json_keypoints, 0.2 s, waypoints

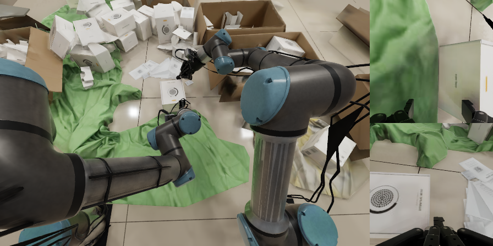R 696 8 84, -4 66 -75, 99 13 5, 0. L 493 -6 41, 61 8 -79, 78 10 61, 73. Camera 69 1 751, 46 -2 -89, -3 -100 1
{"right": {"points": [701.4, -71.4, 174.0, 686.2, 6.7, 83.6, 706.0, 9.2, 84.7]}, "left": {"points": [419.9, -15.5, 136.2, 529.5, -1.7, 70.1, 456.5, -10.7, 12.9]}}

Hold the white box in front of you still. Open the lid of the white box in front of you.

{"right": {"points": [703.1, -71.9, 171.4, 687.2, 6.7, 81.5, 707.1, 9.2, 82.4]}, "left": {"points": [423.7, -13.8, 136.5, 533.5, 0.1, 70.6, 460.3, -9.2, 13.1]}}
